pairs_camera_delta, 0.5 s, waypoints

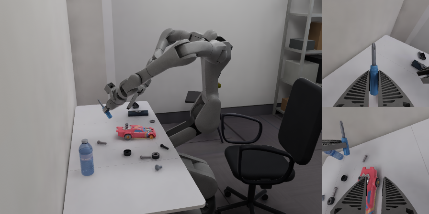R -208 -1 1950, -46 86 -23, -24 13 96, 45. L -325 19 1769, -48 36 80, 67 -43 60, 22. Camera 829, 0 -94 -34

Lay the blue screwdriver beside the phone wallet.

R: position x=+0 y=+0 z=+0 rotation rx=+0.0 ry=-0.1 rz=+0.0 grip=+1 | L: position x=+44 y=+0 z=+128 rotation rx=+11.8 ry=-5.4 rz=-27.4 grip=-11
